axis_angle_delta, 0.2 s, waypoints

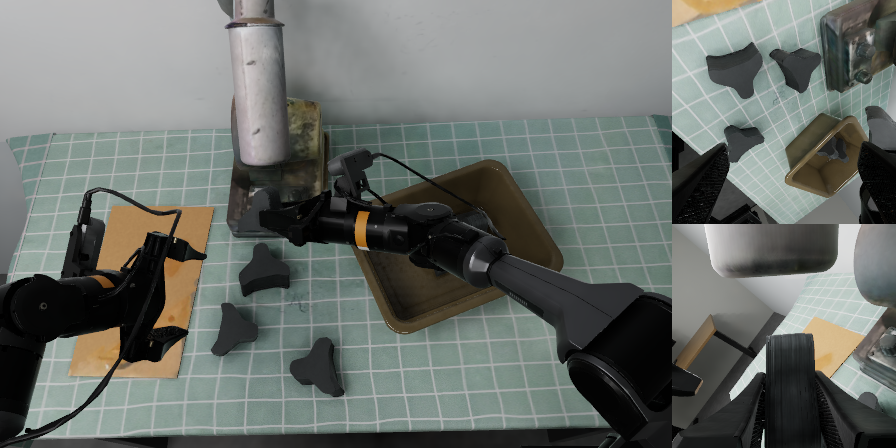R 330 100 221, 28 91 -30, 62 -41 -67, 33. L 217 210 232, 36 -36 -86, 85 -26 46, 92. Camera -7 6 853, 45 2 -89, -2 -100 -3

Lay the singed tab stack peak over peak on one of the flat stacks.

right position: -2.2 0.1 -1.3; rotation: 0.52 0.82 -0.24 8.4; gripper: 2.8
left position: 0.2 -0.9 0.0; rotation: -0.23 0.85 0.48 0.5; gripper: 9.4
